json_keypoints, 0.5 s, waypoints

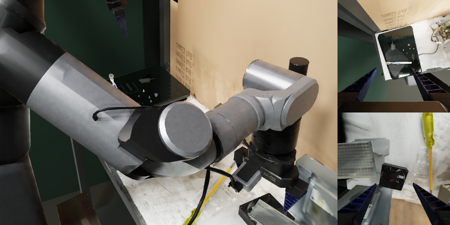R 454 -300 75, -3 -5 -100, -29 96 -4, 102. L 372 352 244, 26 -4 -97, -16 -99 0, 102. Camera 9 -743 716, 35 74 -57, 90 -43 0
{"right": {"points": [458.3, -293.8, 194.8, 471.6, -358.7, 77.6, 436.8, -241.9, 72.5]}, "left": {"points": [340.6, 356.7, 359.9, 361.7, 291.6, 243.9, 381.4, 412.1, 244.1]}}

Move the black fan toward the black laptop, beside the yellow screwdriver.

{"right": {"points": [467.6, -298.2, 178.8, 464.9, -366.0, 62.2, 462.3, -242.8, 55.9]}, "left": {"points": [340.7, 356.8, 359.9, 361.5, 291.0, 243.9, 381.6, 412.8, 244.1]}}
